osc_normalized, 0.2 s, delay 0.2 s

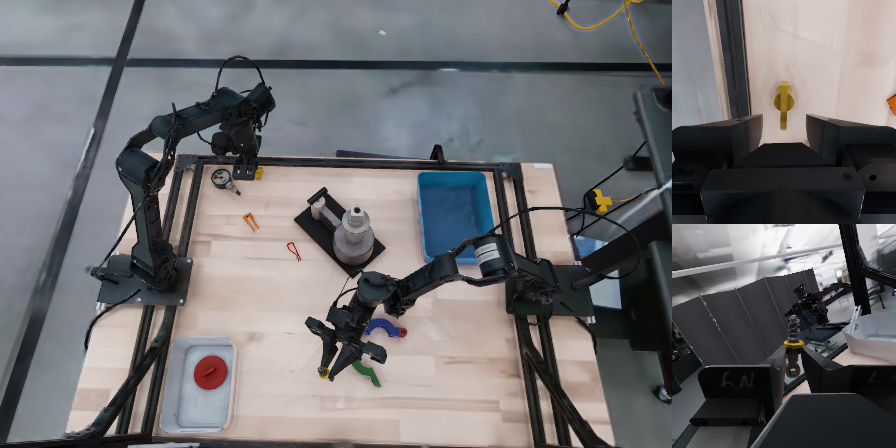R -219 37 155, -88 46 10, 39 84 -38, 16. L 323 262 72, 1 0 -100, -100 1 -1, 35. Camera -297 23 1031, 42 1 -91, 3 -100 1

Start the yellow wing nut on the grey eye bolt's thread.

[0.000, 0.000, 0.000, 0.000, 0.000, 0.000, 1.00, -0.003, -0.004, -0.015, 0.000, 0.000, 0.000, 0.47]
